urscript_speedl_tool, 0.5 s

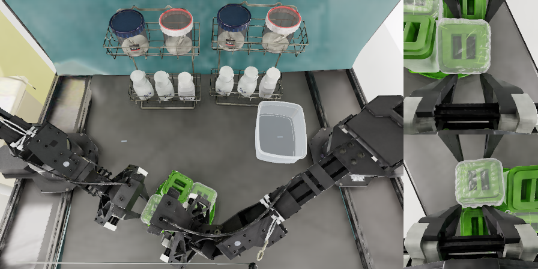R -84 594 50, -60 77 21, 40 7 91, 29. L -160 607 91, 52 82 -25, -40 -3 -92, 33. Camera 701, -1 89 45, 100 1 0

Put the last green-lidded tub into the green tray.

speedl(in_tool([0.003, -0.003, -0.046, 0.03, 0.01, 0.01]), a=5) # right
rq_move(138) # right
speedl(in_tool([-0.013, 0.000, -0.026, -0.01, 0.01, 0.00]), a=5) # left
rq_move(125) # left
